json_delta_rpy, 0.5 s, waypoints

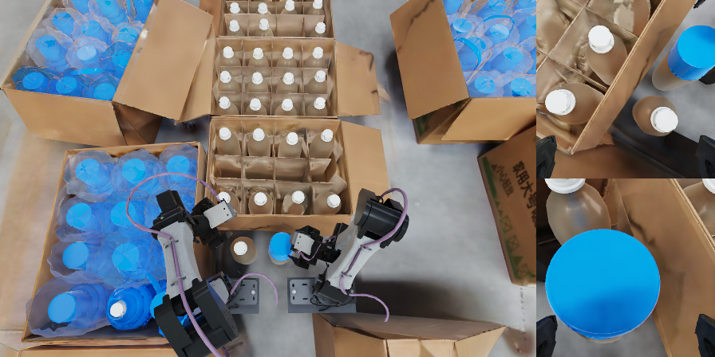R 154 -84 382, 28 67 -68, 94 -33 6, 89. L 208 160 548, 26 -47 -84, -87 -50 1, 89. Camera 57 27 1388, 33 -1 -94, -1 -100 1

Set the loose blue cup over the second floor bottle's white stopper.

{"right": {"position": {"x": 10.9, "y": -20.6, "z": 69.2}, "rotation": {"roll": 1.3, "pitch": 3.3, "yaw": -5.1}, "grip": 1.00}, "left": {"grip": 1.00}}
